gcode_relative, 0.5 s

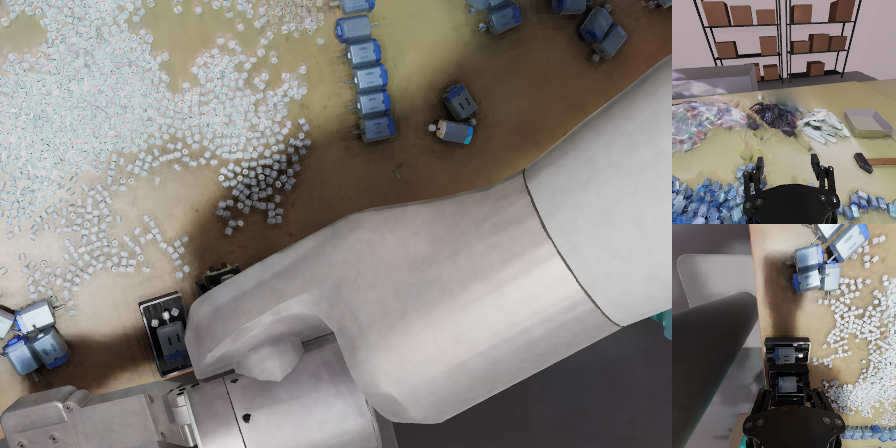R 192 8 31, 0 -9 -100, 100 0 0, 35. L 570 232 254, 96 -13 -26, -14 -99 -1, 70. Camera 346 94 694, -16 -26 -95, -27 -91 30

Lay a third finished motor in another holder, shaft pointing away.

T1 G91 G1 X1.8 Y-10.1 Z17.5 A0.1 B0.6 C1.3 S47.5
